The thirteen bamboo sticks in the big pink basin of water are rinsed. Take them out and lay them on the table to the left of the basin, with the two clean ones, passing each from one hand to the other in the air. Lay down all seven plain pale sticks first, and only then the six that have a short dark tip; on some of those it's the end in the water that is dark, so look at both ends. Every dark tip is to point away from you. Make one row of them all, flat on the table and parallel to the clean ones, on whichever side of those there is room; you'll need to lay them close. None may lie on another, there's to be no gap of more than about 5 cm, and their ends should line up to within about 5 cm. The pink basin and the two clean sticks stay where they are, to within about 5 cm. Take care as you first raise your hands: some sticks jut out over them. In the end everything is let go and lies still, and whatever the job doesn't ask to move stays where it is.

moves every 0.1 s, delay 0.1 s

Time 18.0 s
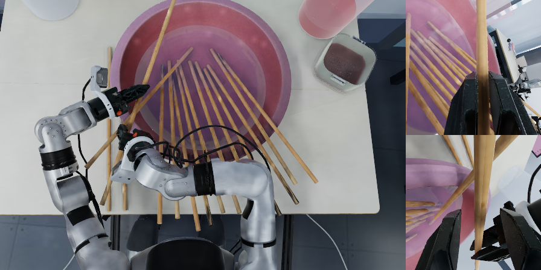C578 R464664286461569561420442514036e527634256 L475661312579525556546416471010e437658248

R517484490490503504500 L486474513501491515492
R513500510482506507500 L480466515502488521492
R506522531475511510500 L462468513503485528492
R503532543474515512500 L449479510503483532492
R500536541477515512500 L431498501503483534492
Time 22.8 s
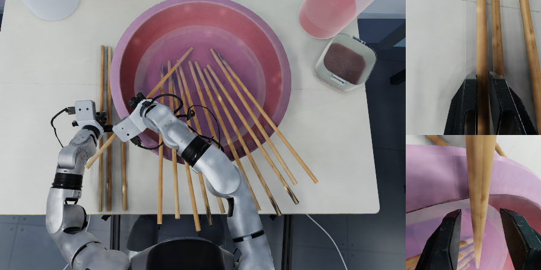C578 R464686306457582539444442560030e517648255 L434713310502570572599489508010e430671234

R502502502502499498478 L500502500500500500508
R501502501501500498493 L500502499
R502501501501500498493 L500502499
R502502501501500498493 L501502499
R501493500500500500493 L501493499
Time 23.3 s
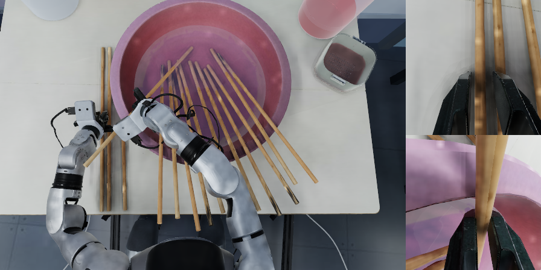C578 R464686306457582539444442559009e516648255 L433713310502570572599489508020e430671234

R502484501499501502493 L501484500
R498466496499501504493 L495468498499501499527
R493452492500501504493 L489455499500502499527
R489445484505499501493 L478443494500501493516
R486444478510496498493 L472441490499499486500
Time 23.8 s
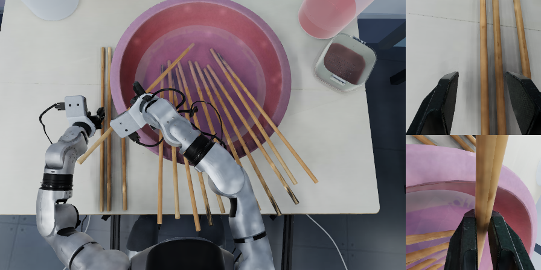C578 R464674305455580540447440560009e518644256 L430701310502569572599489508045e427665234

R483461476518490495493 L482439489501500476500
R479477476523486492493 L497439490502502469500
R475498479527482493493 L516439488504507465500
R472507480528479495493 L525439486504509465500
R472512482525480499493 L533451486504512469500
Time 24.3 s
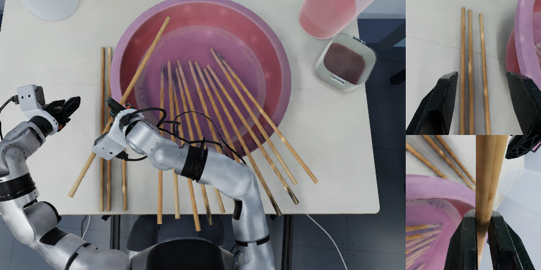C578 R455662295450570551435431531009e520637255 L426673307528560575589455503046e423652234

R474512484522482500493 L538460489503513472500
R478507488517486502493 L533474492502511480500
R481503490514490501493 L529482496502510485500
R489500495508494501493 L517492498501506492500
R495500499504498500493e498506500 L509496499500503495500
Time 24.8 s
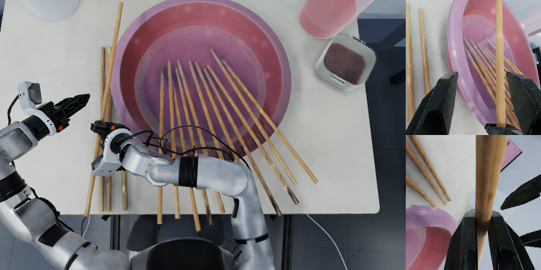C578 R446666289437555555433426498009e519641256 L439660304555544571570430489046e424648235

L503497499500501497500
R499498501 L503498499
R499497501 L502499499
R499498501 L502499500
R499498501 L502500500
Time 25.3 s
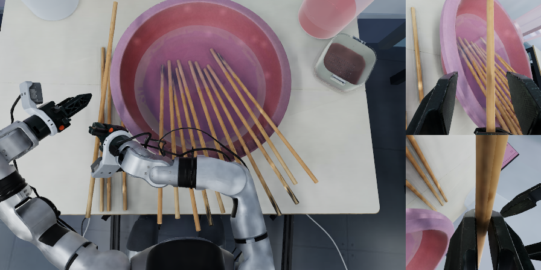C578 R445667289437555555432426495009e519643256 L440659304557542571568428488046e424648235

R499498501
R499498501
R499498501
hold
hold
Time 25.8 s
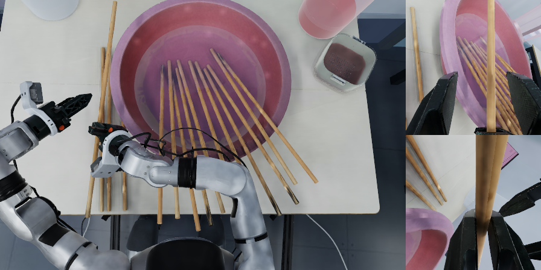C578 R445666289437554555433426495009e519643256 L440659304557542571568428488046e424648235

hold
hold
hold
L504498500501501501500
L506497500
L510498503502502502500
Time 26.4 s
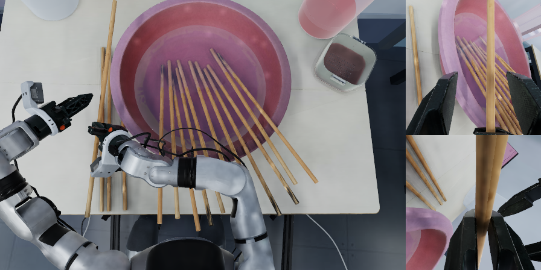C578 R445666289437554555433426495009e519643256 L441659304558542570568428487046e424648236

L513499506502502502500
L515503512502501503500
L516505516502501503500
L515507517
L512510517
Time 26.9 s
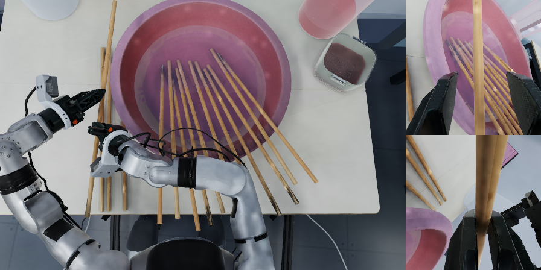C578 R445666289437554555433426495009e519643256 L448659308560541569569429483046e426650239

L507509513
L504506510
L500503505500498501460
L499502503500499501460
L499500501500499500468
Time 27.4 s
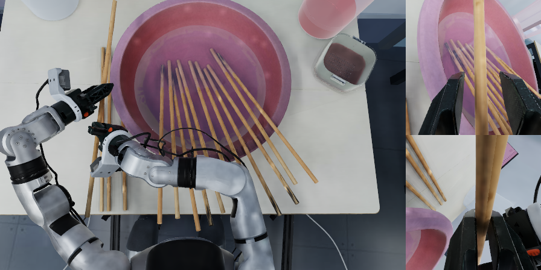C578 R445666289437554555433426495009e519643256 L451662312559542569569430483033e429651242

L499500500500500500488
L500499500500500500492
L499500500500500500492
L499499500501500501492
R500500500500500500529 L500499500
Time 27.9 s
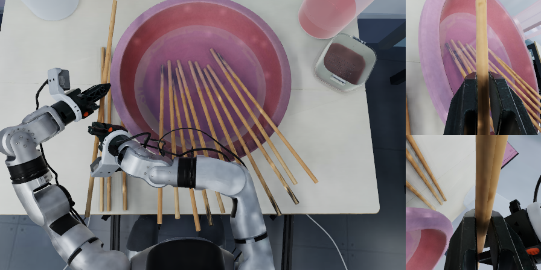C578 R445666289437554555433426495009e519643256 L451662312559542569569430484010e429651242

R500500500500500500529 L499499501
R500500500500500500521 L499500501
R500500500500500500505 L498500501
hold
hold
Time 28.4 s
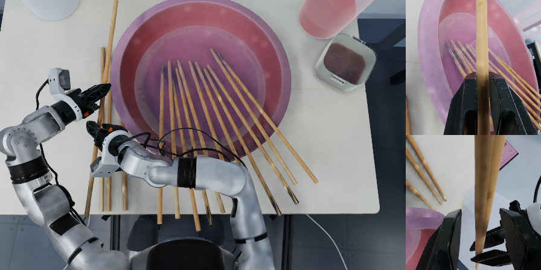C578 R445666289437554555433426495036e520642256 L451662312559542569570430483010e429651242

hold
R503498497
R506495494
R516487487 L496505502499498503492
R522480481500498499500 L494510503499497507492
R534475477500493495500 L490518505498495511492
R540476474499488491500 L488523506497494514492
R538487480496484489500 L485528506496493515492
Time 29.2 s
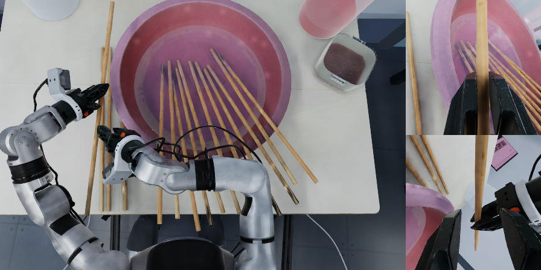C578 R455659285437556554430429493036e528639257 L449666313552547571576436487010e429651242

R529499484493482489500 L484529505496494515492
R528508486490482489500 L482530504496494515492
R533512489487483488500 L481530504496494515492
R542515481480485488500 L481531503495494514492
R548516474474486488500 L481532502495494514492
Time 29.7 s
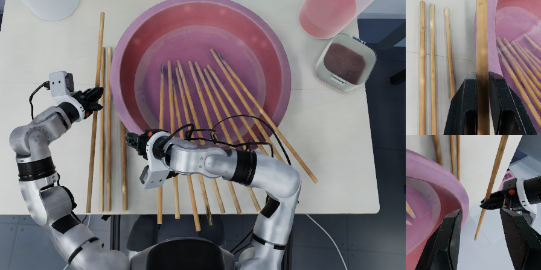C578 R471659280438571533422440483036e543635255 L441677315534561572588453498010e429654242

R550512468469492490500 L482532501496495515492
R547507464467495492500 L483532500496496516492
R539504466469500494483 L485531499497497517492
R532503470471502495483 L486531498498498517492
R523503476477502496490 L485533498498498518492
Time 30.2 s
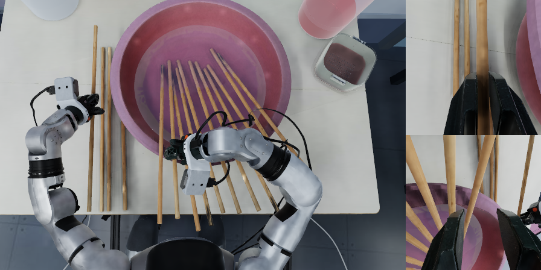C578 R491663269448585496415448501026e553636251 L434691315516571569596473505010e430657242

R517503481482502496500 L485534498498498520492
R509502489489501498500 L487531498498498519492
R504502493494501499500 L488527498499498517492
R502502496496500500500e501494497 L492515499500499510492
R501502497497500500500e501494498 L495506500500500505492
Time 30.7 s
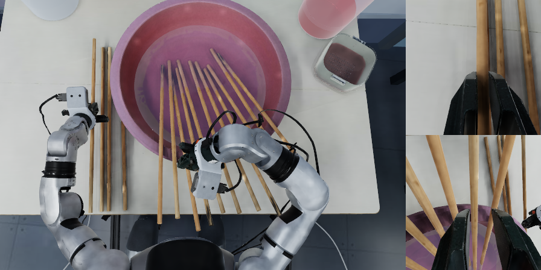C578 R496663264451586483413453511021e556636250 L430704313497575567600497508010e431663240

R501501498 L497501500
L497501500
L498500500
L498500500
hold
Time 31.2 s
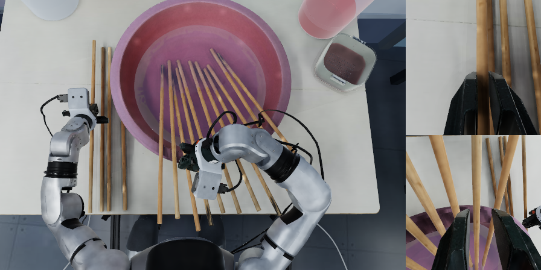C578 R497663264452586482412453511021e556635249 L429705313496575566600499507010e431664240

hold
hold
hold
R497506498 L498504500
R495512497 L498508500501500501492
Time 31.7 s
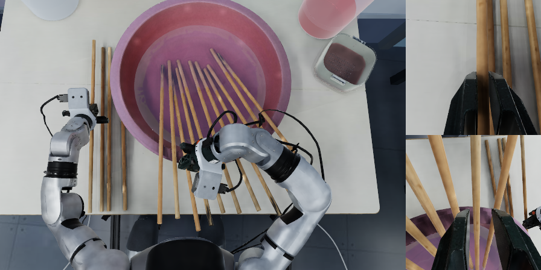C578 R497663263451585480413453513021e556635249 L429705313495575566600500507010e431664240

R490520495 L498515500
R488525494 L498520499
R486526493 L498521499
R487524494 L497519499
R490518495 L498515499
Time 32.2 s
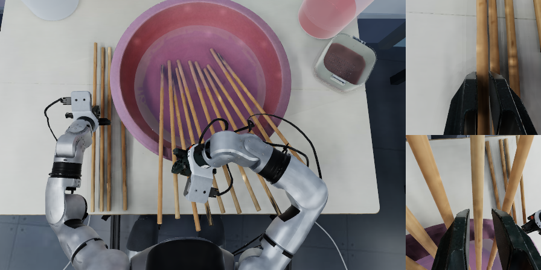C578 R492671261450585480413452513021e556637250 L429711313495574567600500507010e432666240

R494513497 L498511499
R497507498501498499480 L498507498499500501514
R498504499501498499480 L498505498499500501511
R499502499501498500492 L499504498499500501508
R500502499501499500492 L499504497
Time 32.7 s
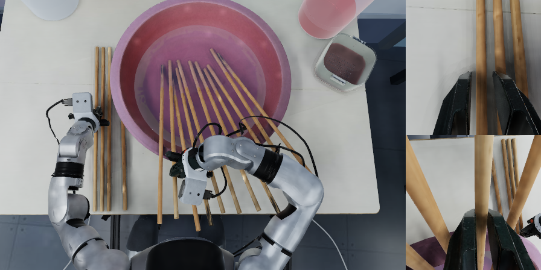C578 R490675260451585480413453513009e555639251 L428713314494573568600501508020e433667240

R500502499500499500492 L500504497
R499502499 L500504497
R500493497 L500495497
R500484496 L500485497
R500465491499500501492 L500465497499501498527
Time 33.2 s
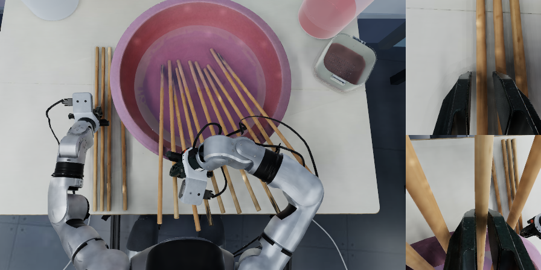C578 R490674260451585480413453513009e554638251 L428712313493573568600502507020e432666240

R498451488500501503492 L500448499500502496527
R485451496507505501492 L504436496502502485516
R471457505513509498492 L507433493503501476500
R453481517520512495492 L514433490504501467500
R443501525523515495492 L521433490505503463500
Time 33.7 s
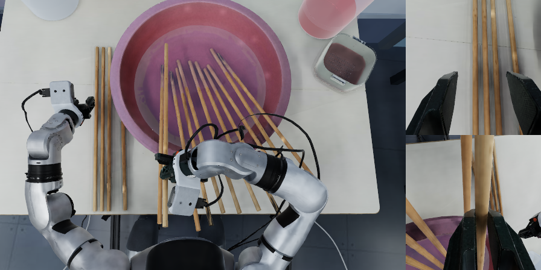C578 R486658258450586488413452512009e551628250 L427690313502571570599490507046e428657239

R438522530523514500492 L526441489505505461500
R439530532522512505492 L529446489506507461500
R444531527519507510492 L531462488505510465500
R448529522518504512492 L531473487504511468500
R462518518515502512492 L525485489503510476500
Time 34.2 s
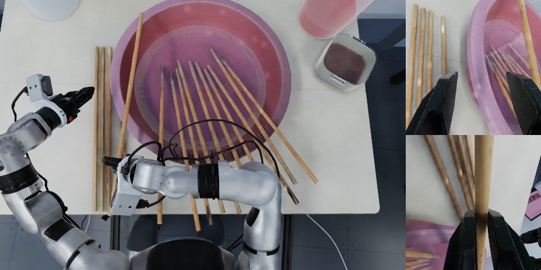C578 R457667265448583521416446507009e527626253 L439665310543551574578438497046e426651238

R470510513513500511492 L520492491501509482500
R485501511509500507492e493511503 L512495494501506490500
R492499506505500504492 L506499496500503494500
R497496505503500502492 L504499498500502497500
R497495501503500502492 L504499498
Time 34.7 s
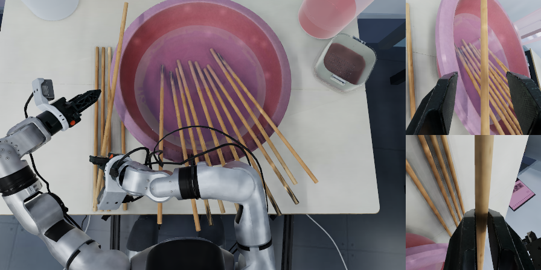C578 R448672269440574530423437502009e521631254 L444663307557540571565425490046e426652238

R498496501 L503500499
R498497500 L502501499
R498497500 L502501499
R497496500 L502501499
R497497500 L502501499
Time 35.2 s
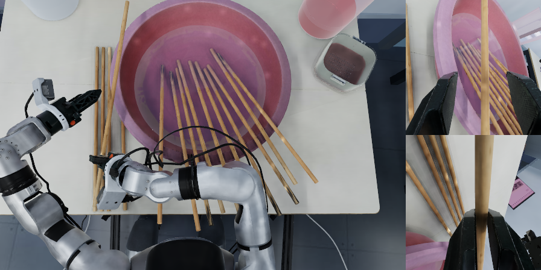C578 R448672269440574531423437502009e521632254 L444662307558540571565425489046e426652238

R497497500 L502501499
R498496500 L502501499
R498497500 L502501499
R498496500 L502501499
R498496501 L502500499
R497496501 L502500499
R498496501 L502500499
R498496501 L502499499
R498496501 L502500499
R498496501 L502500499
R498496501 L502499499
R498497501 L502499499
R499499500 L502500499
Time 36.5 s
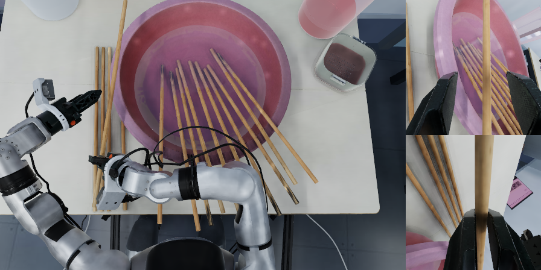C578 R448671269439573531423436500009e520632254 L444663307558540571565424489046e426652238

L502500499
L502500499
L502499499
L508500502501501499500
L513502505502502501500
L518504511502502501500
L519506515502501502500
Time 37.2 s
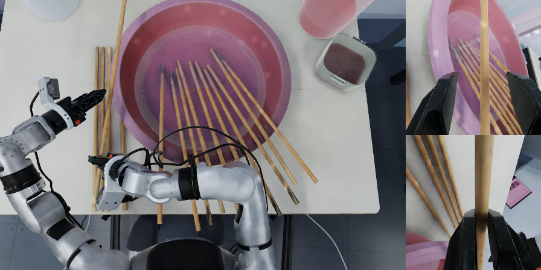C578 R447671269439573532423436500009e521632254 L447663308559540570564424488046e426653238

L518509517
L515509517
L510506513
L506505509
L502503504500499500460
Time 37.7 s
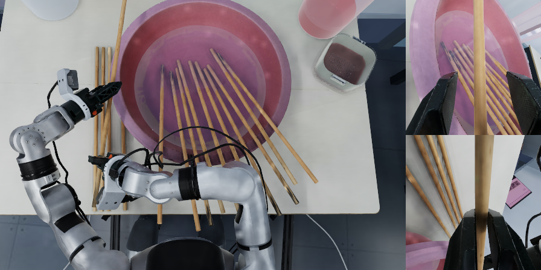C578 R447671269439573532423436500009e521632254 L455666314560539570565426486046e431655243

L501501502500500500460
L500499501501500500468
L500500500500500500488
L500500500500500500492
L500500500500500500492
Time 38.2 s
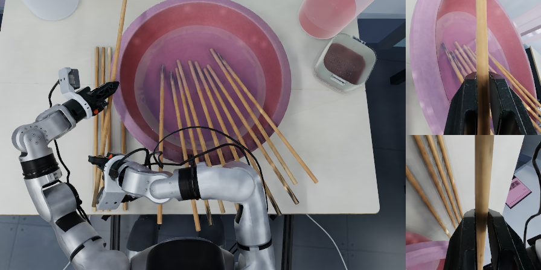C578 R447671269439573532424436500009e521632254 L455667315559539570566426486010e431655244

L500500500500500500492
R500500500500500499528
R500500500500500499528
R500500500500500500522
R500499501500500500505
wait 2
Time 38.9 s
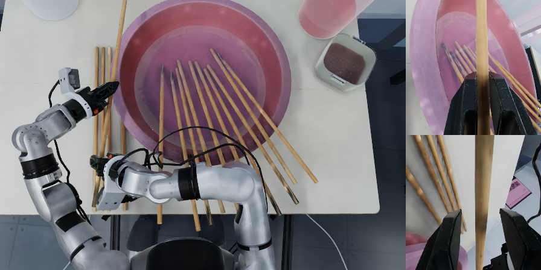C578 R447671269439573531423436500036e521632254 L455667315559539570566426486010e431655244

hold
R505493499
R511487496
R523474491499499498500 L498502501500499503492
R532465486498498496500 L495504502499497506492
